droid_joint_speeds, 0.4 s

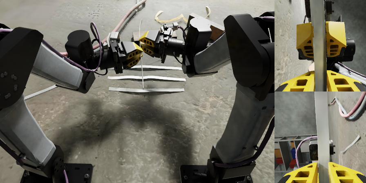R joints 9 111 49 60 -65 90, 397 -17 182, 29 96 -1, -3 0 -100, 13. L joints -15 101 35 64 57 -89, 341 -5 183, 31 -95 -2, 2 -1 100, 13. Camera -74 -11 564, 57 2 -82, 2 -100 -1

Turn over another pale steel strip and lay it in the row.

[-0.01, 0.01, 0.00, 0.00, -0.01, 0.00, 1.00, 0.00, 0.00, 0.00, 0.01, 0.00, 0.00, 1.00]
